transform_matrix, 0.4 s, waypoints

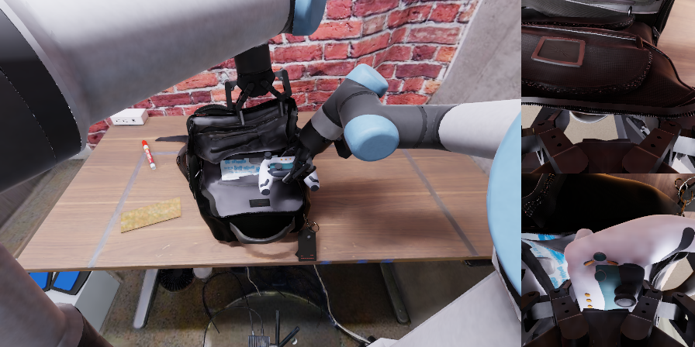R 475 -28 178, 6 50 -86, -100 -3 -9, 64. L 508 33 319, -20 -13 -97, 16 -98 10, 85. Camera 12 50 644, 69 -1 -72, -4 -100 -2
right matrix: 0.071 -0.996 0.060 0.475 -0.864 -0.031 0.503 -0.028 -0.499 -0.088 -0.862 0.178; gripper: 0.064
left matrix: 0.966 0.159 -0.203 0.508 0.134 -0.982 -0.133 0.033 -0.221 0.102 -0.970 0.319; gripper: 0.085

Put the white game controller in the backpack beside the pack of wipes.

right matrix: 0.067 -0.996 0.058 0.468 -0.857 -0.027 0.515 0.024 -0.511 -0.084 -0.855 0.175; gripper: 0.024
left matrix: 0.966 0.159 -0.204 0.508 0.133 -0.982 -0.133 0.032 -0.221 0.101 -0.970 0.319
